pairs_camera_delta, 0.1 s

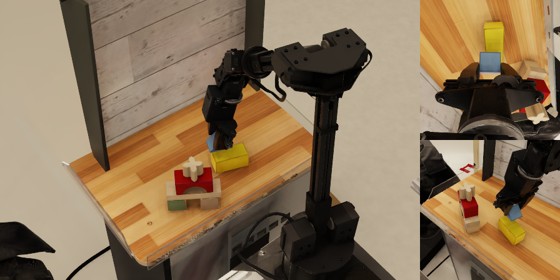R 14 -6 1197, -19 69 70, 26 73 -64, 29. Camera 966, -1 -66 -75

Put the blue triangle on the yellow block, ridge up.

position x=+14 y=+5 z=+5 rotation rx=-0.5 ry=-1.4 rz=-0.9 grip=-10
